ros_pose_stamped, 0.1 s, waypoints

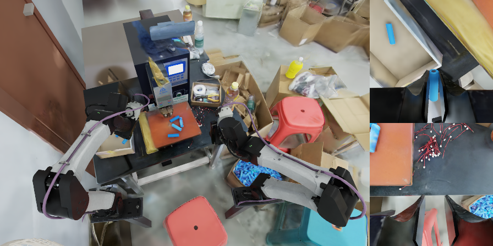R 257 -142 139, 81 26 -53, 25 -96 -10, 28. L 283 232 144, 42 -12 -90, -51 -85 -12, 13. Camera -150 12 887, 53 -4 -85, -10 -100 -2
right_pose: {position: {x: 0.2567, y: -0.1424, z: 0.1388}, orientation: {x: -0.870, y: -0.088, z: -0.474, w: 0.103}}
right_gripper: {position: 0.0284}
left_pose: {position: {x: 0.2835, y: 0.2324, z: 0.1441}, orientation: {x: -0.935, y: 0.274, z: -0.223, w: 0.001}}
left_gripper: {position: 0.0133}

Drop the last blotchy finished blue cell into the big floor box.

right_pose: {position: {x: 0.2697, y: -0.1222, z: 0.1739}, orientation: {x: -0.859, y: -0.056, z: -0.500, w: 0.094}}
right_gripper: {position: 0.0287}
left_pose: {position: {x: 0.3154, y: 0.2467, z: 0.1568}, orientation: {x: -0.912, y: 0.309, z: -0.270, w: -0.004}}
left_gripper: {position: 0.0000}
